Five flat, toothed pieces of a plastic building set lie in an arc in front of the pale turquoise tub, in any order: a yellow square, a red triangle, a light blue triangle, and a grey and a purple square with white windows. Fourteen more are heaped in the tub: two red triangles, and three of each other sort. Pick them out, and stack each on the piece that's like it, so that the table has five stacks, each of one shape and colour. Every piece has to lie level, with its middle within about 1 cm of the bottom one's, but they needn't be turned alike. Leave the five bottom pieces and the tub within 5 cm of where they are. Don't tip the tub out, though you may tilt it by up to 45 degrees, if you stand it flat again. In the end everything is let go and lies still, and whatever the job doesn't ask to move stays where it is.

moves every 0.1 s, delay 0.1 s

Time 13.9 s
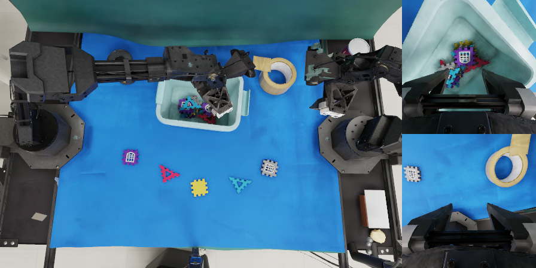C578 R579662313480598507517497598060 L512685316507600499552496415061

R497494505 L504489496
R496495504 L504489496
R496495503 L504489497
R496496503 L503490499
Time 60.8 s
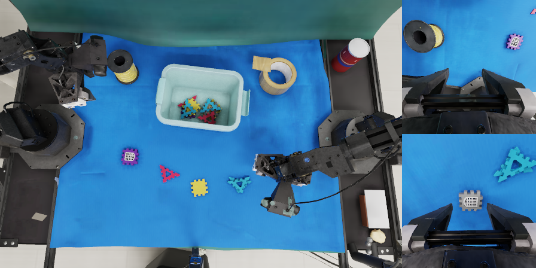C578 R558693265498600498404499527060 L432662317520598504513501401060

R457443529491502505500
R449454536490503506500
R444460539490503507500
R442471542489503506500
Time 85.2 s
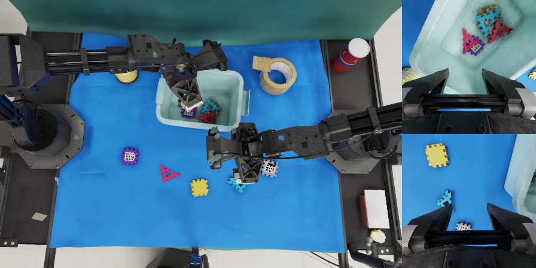C578 R529679275478597501500499600060 L491678319498600502551503414060

R554485543500507498500 L513537501502495500500
R555487543500507497500 L507522501502497499500
R555487542500507497500 L503514500
R556488541500507497500 L501504499
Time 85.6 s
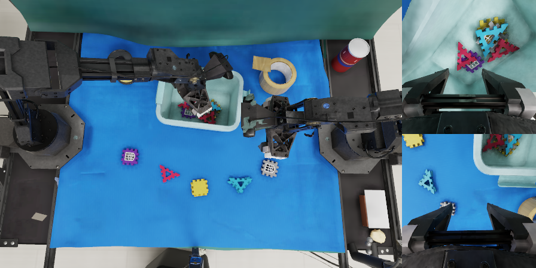C578 R547670290476597504508498600060 L496692319496600503556504418060

R555489541500507497500
R554490541500507497500 L499496498
R554491540499506496500 L498496498
R547493534498505496500 L499495500
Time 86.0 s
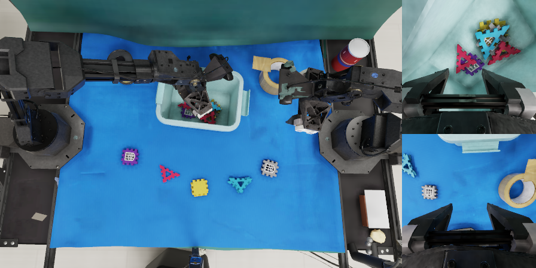C578 R564663305475597507514496599060 L496694319496600503557505418060

R540496527498505496500 L500495500
R527501516497503496500 L500494500
R519504509497501496500 L500495500
R510508503497501496500 L501496500
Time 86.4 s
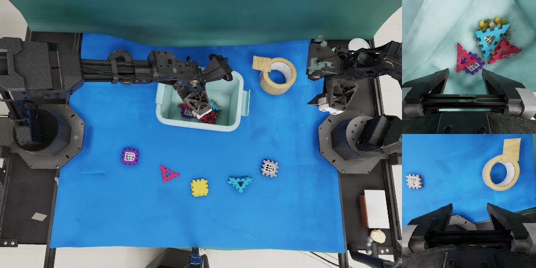C578 R577658315476597510519495598060 L495693319496600504556505418060

R505509501497501497500
R502510499497500497500
R502510499497499496500
R502510499497500496500
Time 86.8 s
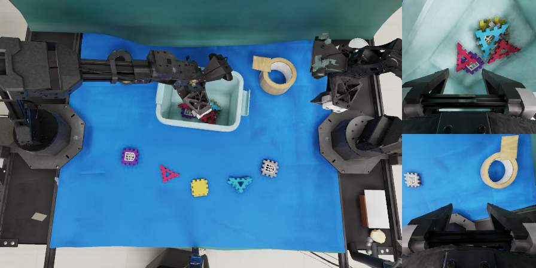C578 R578658315476597510520495598060 L495693319497600504556505418060

R502510499497500496500
R502508499497500497500
R501505499
R501502500
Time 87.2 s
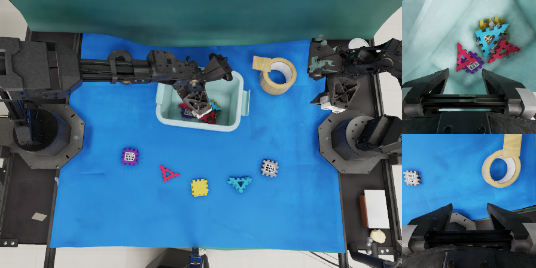C578 R579660315478597508519496598060 L495693319497600504556505418060

hold
hold
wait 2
L503506500499504499500
L504511499498508499500
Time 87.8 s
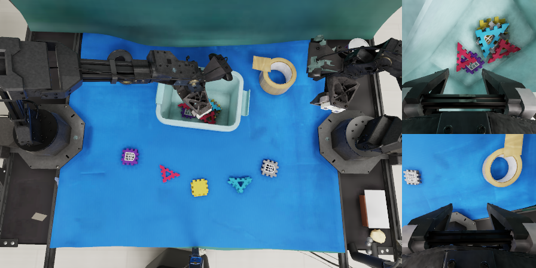C578 R579660315479597507519497598060 L495693319497600504556505417060

L503520500498508499500
L501528501498506500500
L498529501498503501500
L494527501499501503500
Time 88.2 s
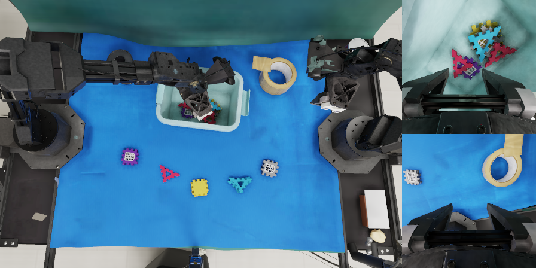C578 R579660315479597507519497598060 L498696318501600503549502413060

L493521501499500503500
L492517501499500503500
L492514501499500503500
L492513501499500503500
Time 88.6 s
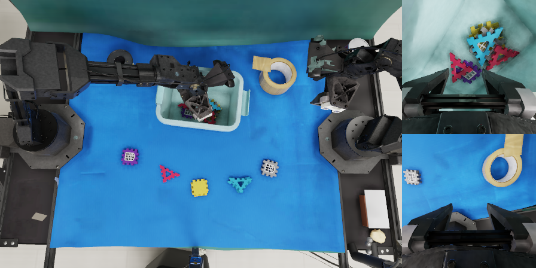C578 R579660315479597507519497598060 L498699318501600502549501413060

L493512501499500503500
L493512502499500503500
L493512502499500503500
L493511502499500503500
L494509502
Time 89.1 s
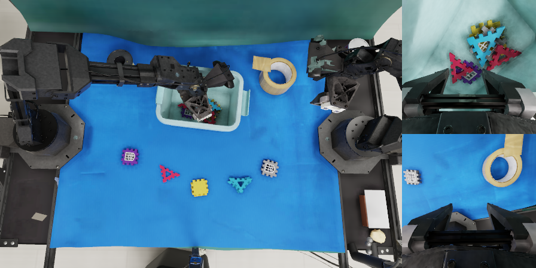C578 R579660315479597507519497598060 L498701318500600502549502413060

L497505501
L497503501
L498502501
hold
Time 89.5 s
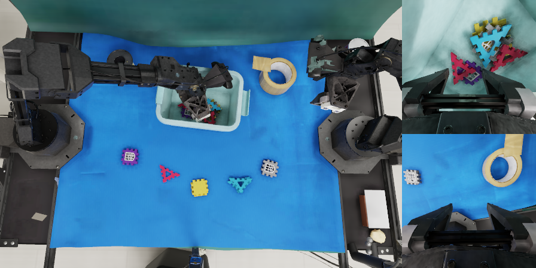C578 R579660315479597507519497598060 L497702319499600501549502413060

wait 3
L500499500500500500494
L500500500500500500494
L500500500500500500488
L500500500500500500488
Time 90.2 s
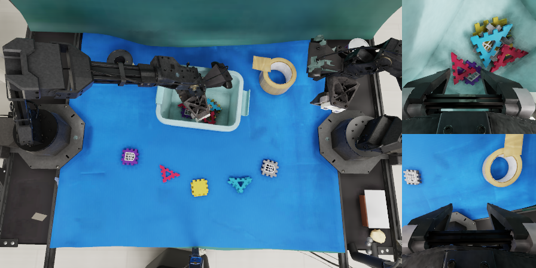C578 R579660315479597507519497598060 L496702319498600501549502413053

L501499500500500500488
L501499500500500500488
L501499500500500500488
L500500500500500500488
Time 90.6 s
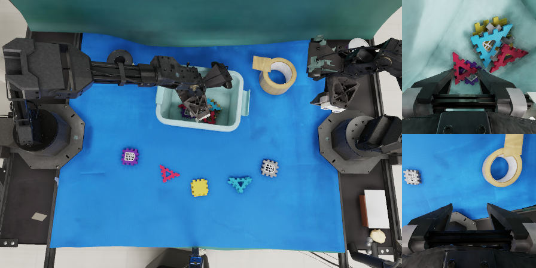C578 R579660315479597507519497598060 L496702319498600501549502413042

L500500500500500500494
L500500500500500500494
L500500500500500500494
L501499500500500500504
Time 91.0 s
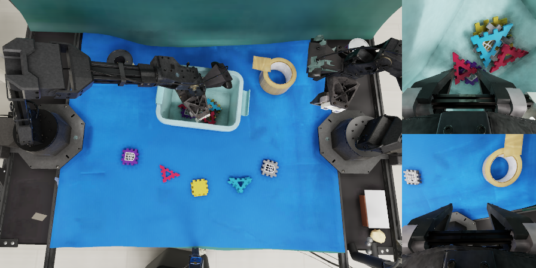C578 R579660315479597507519497598060 L496702319498600501549502413042

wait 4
L501489500
L501478500
L502456499501503499500
L504435499501505497500
L502424491501510497500
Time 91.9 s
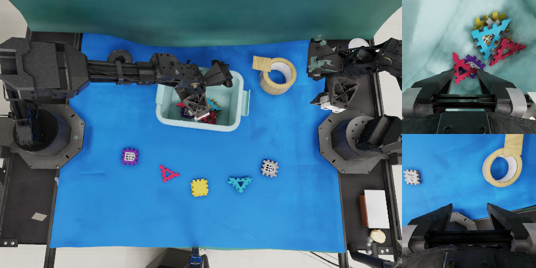C578 R579660315479597507519497598060 L495696318495600501547503412042

L498424484500513497500
L492435467500517497500
L487445453500519498500
L482465441500521498500
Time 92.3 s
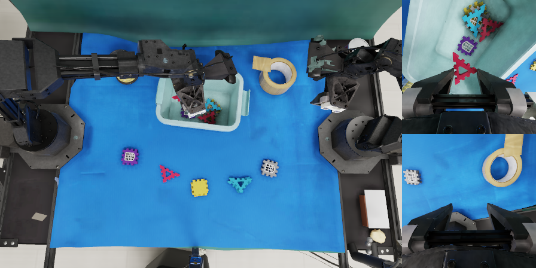C578 R579660315479597507519497598060 L493674313497600501533502406042

L476482436500522499500
L474501435500522500500
L474513436499522500500
L475523439499522500500
